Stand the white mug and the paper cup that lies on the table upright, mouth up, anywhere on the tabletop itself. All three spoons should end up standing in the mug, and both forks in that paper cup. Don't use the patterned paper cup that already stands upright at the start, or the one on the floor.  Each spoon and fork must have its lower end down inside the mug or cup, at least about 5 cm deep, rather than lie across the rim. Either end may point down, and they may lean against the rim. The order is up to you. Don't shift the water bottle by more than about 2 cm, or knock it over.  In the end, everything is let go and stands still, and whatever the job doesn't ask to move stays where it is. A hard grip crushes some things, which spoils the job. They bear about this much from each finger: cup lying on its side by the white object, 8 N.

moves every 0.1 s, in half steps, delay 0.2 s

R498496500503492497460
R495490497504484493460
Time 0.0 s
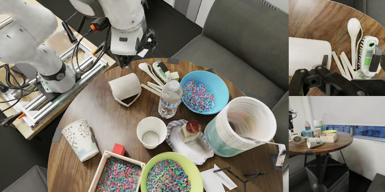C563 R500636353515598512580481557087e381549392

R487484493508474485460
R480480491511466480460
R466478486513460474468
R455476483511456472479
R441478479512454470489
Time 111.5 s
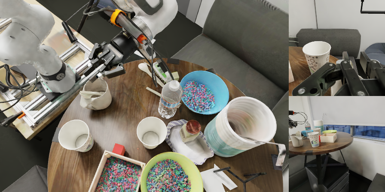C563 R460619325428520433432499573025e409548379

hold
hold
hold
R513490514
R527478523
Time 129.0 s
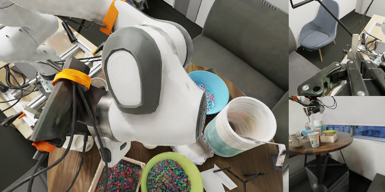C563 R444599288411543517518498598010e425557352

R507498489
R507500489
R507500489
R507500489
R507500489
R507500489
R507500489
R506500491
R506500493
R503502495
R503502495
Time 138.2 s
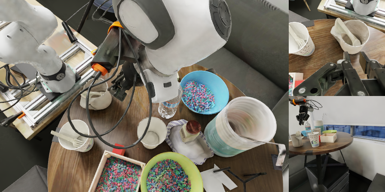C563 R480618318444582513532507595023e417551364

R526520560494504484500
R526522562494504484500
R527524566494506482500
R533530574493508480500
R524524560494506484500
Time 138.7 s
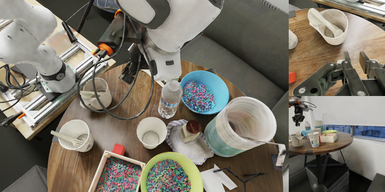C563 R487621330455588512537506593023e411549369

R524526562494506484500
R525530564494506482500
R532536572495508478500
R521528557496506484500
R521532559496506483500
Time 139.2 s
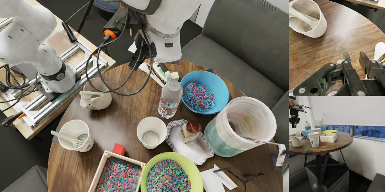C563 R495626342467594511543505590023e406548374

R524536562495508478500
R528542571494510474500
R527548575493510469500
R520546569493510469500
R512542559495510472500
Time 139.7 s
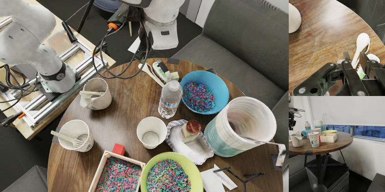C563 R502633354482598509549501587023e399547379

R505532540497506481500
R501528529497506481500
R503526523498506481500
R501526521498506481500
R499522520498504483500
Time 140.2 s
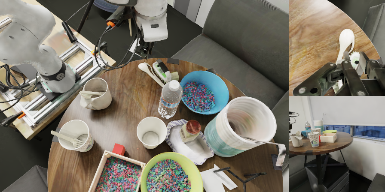C563 R505640364499600507555495583023e391547384

R498518518498502485500
R496516516498502485500
R497516514499502485500
R495518511499502485500
R495514511499502487500
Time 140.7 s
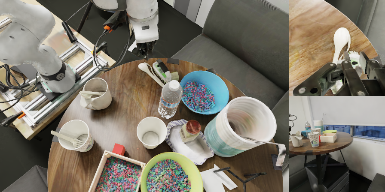C563 R506644366510599505559490580023e386548386

R496508509500498492500
R496502509
R498498510
R501496511
R501498511
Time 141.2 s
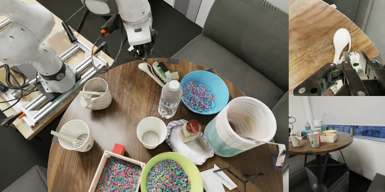C563 R506647366517598504561486578023e382549388

R501498511
R501498511
R501498511
R501498511
R502498509
R501498504
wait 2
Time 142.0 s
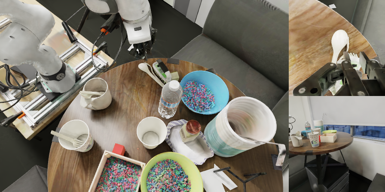C563 R506647367517598504560486579023e381549388

R501498496
hold
hold
hold
hold
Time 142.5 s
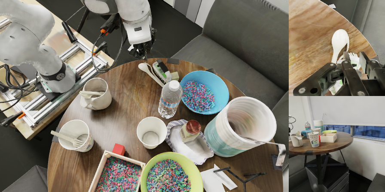C563 R506646367517598505559486580023e381549387

R502510500
R504522501500502502500
R506536501
R506544501
R508544500
R508540502
R506534501
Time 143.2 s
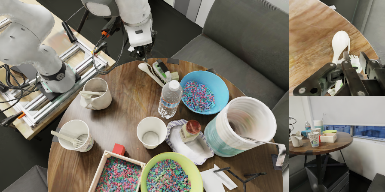C563 R506650367516599505559486580023e383548387

R506532501
R505528503
R503528503
R503528503
R503524503
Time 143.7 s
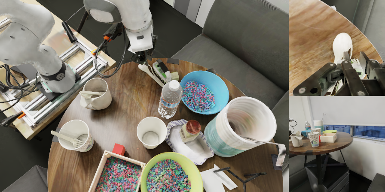C563 R506654367516599506559486580023e386548385

R503520503
R503514503
R503512503
R503510503
R503510503
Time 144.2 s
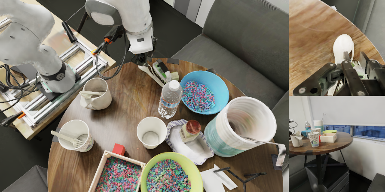C563 R506656367516599505559486580023e387548385

R503510503
R503510503
R501508502
R500506500
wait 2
R501498496
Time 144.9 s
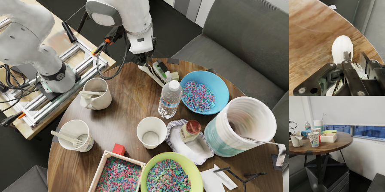C563 R507658368517599505558486580023e388548385

hold
hold
hold
hold
hold
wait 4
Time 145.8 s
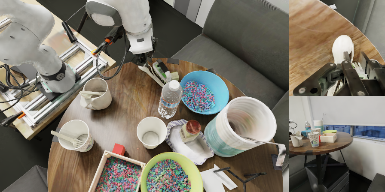C563 R507658367517598505559486579023e388548385

R500498500500500500476
R500500500500500500476
R500500500500500500479
R500500500500500500490
hold
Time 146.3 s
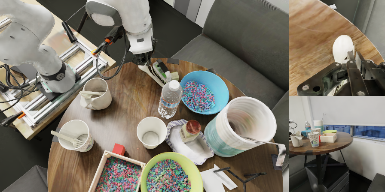C563 R507658367517599504559486579006e388548385

hold
hold
hold
R495498503
R490498506
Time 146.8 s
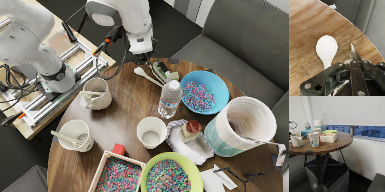C563 R507658367517599504560486579001e387548385

R483494512
R476490515
R467478517
R459468515
R450448510
R445434505501498506498
R442420492501492513498
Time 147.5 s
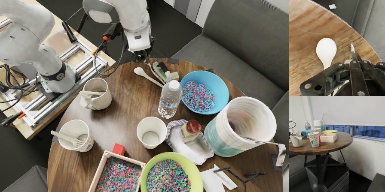C563 R505655368517598504560486579001e384548387

R442410477501486521498
R445404456501478529498
R445402437499470537498
R444402416502466544498
R443404404503464548498
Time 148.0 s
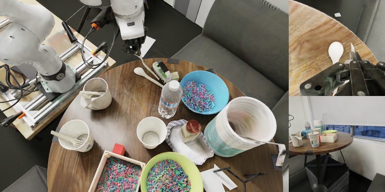C563 R496642367508600505557491582001e376550390

R443404389505464548498
R441406380506464549498
R440408374509466548498
R437408371511468546498
R437410369513468547498
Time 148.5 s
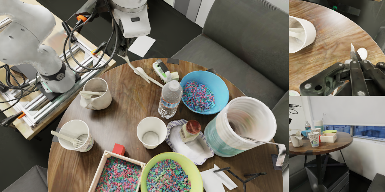C563 R483624351482598505540503591001e383548386

R436410367514470545498
R445420379513474540498
R453430392514476536498
R458438403512480534498
R469452426510484527498
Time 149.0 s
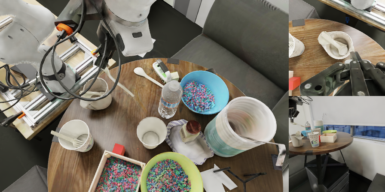C563 R471610330458591505523505597001e394547378

R469454426510484525498
R465452423512484528498
R457446413513482530498
R468456428511488523498
R467458424512488526498
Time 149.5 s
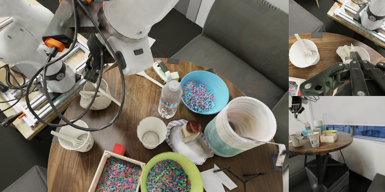C563 R463602317444583505513502599001e403547372

R464456421514486528498
R459452416515484532498
R459456414518484535498
R464460419520484536498
R470466429519486533498
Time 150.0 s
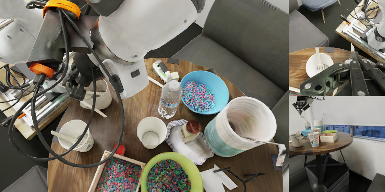C563 R456595304432573505504497600001e410549366

R482472446515490524498
R484476455515492524498
R485476461513492522498
R484478463513492522498
R486480466511494521498
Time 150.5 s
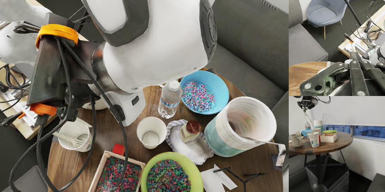C563 R450592294421561505498488599001e417552361

R490482473510496517498
R492486475510496519498
R492488475511494521498
R491488477511494521498
R493492480513494522498
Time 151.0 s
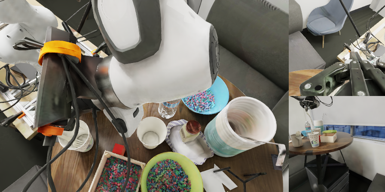C563 R448591290415553505495482598001e421554358

R494494484513496522498
R497492487508496516498
R499490489505498512498
R499486494502500509498
R499484496502500507498
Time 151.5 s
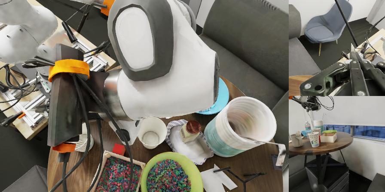C563 R447592288411544505494475597001e424555356

R499482496502500507498
R499484494501500506498
R499484494
R501484494
R501484494
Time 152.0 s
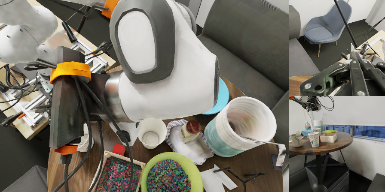C563 R447592288410543506494474596001e424555356

R501484494
R501484494
R501484494
R503488497
R503492497
R502496499
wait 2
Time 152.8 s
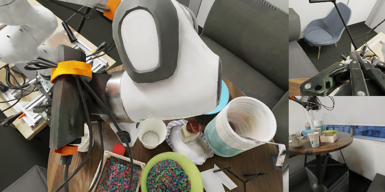C563 R447591288409542506494475597001e425556355

hold
hold
hold
hold
hold
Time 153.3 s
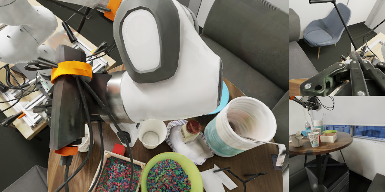C563 R447590287409541506495474597001e425556355

R498520500500500502498
R498540500501502506498
R496566501500504508498
R493588502498504510498
R493602504496504507498
R493606504495504503498
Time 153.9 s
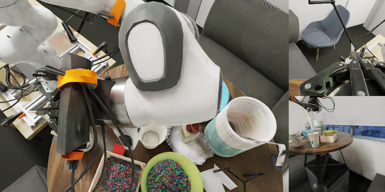C563 R447594287408538507496473596001e427557354

R492602506
R490592508495502495498
R490572508496502493498
R489562510496502493498
R489556510496502493498
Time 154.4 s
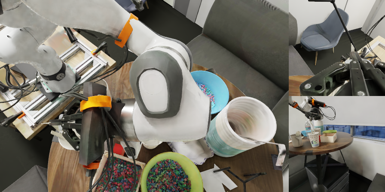C563 R447609286406533507498473596001e430559352

R491554510496504493498
R491552510496504493498
R492546508496504493498
R492542508496504493498
R492542508496504493498
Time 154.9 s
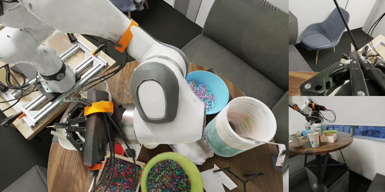C563 R447615286406532507498473596001e430560352

R491542510498504491498
R491544510498504491498
R491538510496504491498
R491534510496504493522
R493528511496504493522
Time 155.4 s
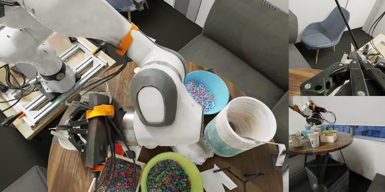C563 R447618286406533507498473596001e431560351

R493526511496504493520
R493524511496504493510
R493524511498504493500
R493524511498502493500
R493524511498502491500
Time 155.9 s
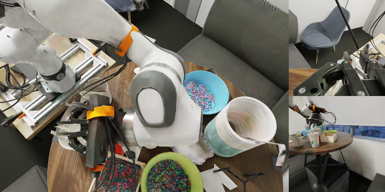C563 R447619286406532507498474596023e431560351

R493524511498502491500
R493524511498502491500
R493522511498504493500
R493522511498504493500
R491518510498502493500
R494516509498502493500
R494514509498502493500
R494512509497502495500
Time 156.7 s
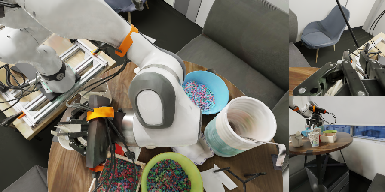C563 R447621286406533507498473596023e431560351

R494512509497502495500
R494512509497502495500
R494512509497502495500
R494512509495502495500
R494508509497502495500
R494504507
R495502505
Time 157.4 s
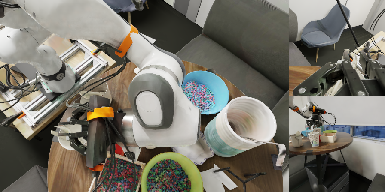C563 R447622287406534508499474597023e430560351

R497500505
R497500505
R497500505
R497502505
R497502505
R497500505
R499500506
R499500504
R499502504
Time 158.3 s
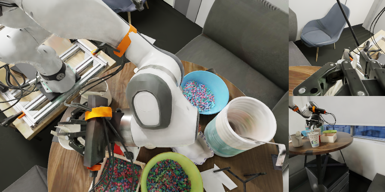C563 R446622287407535508499474597023e430559351

R499502504
R499502504
hold
hold
hold
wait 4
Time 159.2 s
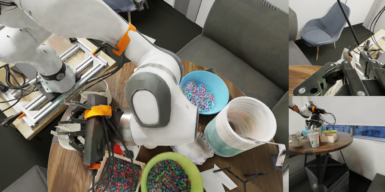C563 R446622288407536508498475597023e429559352

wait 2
R517488498
R534476496
R557462495495502495500
R576450494492504490500
R588452501486508482528
R595462509480512474528
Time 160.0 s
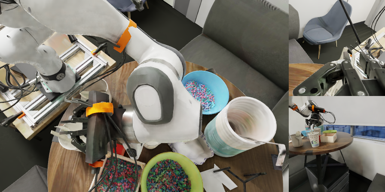C563 R449620287408539506497477597023e429559352

R595478525475516469526
R594490537472518464516
R588502551472518462506
R580508561472516462500
R561506554479514470500
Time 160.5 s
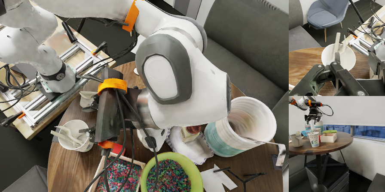C563 R464616291418557506501491600052e430559353

R551512562480512472500
R545522569482512473500
R542528572482512473500
R539532577481514475500
R536532581483514475500
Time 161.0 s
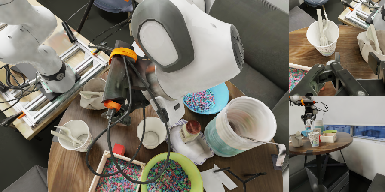C563 R477618303433574504510504599052e425555359

R533534584484514473500
R520528563488510481500
R515528563488510481500
R517532566489512479500
R525538576487514476500
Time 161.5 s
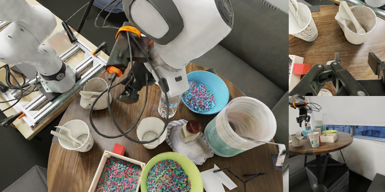C563 R486623317446584502520511597052e417551365

R515532563490510481500
R515534565488510481500
R516536570489512477500
R518542577488514474500
R510532560492510482500
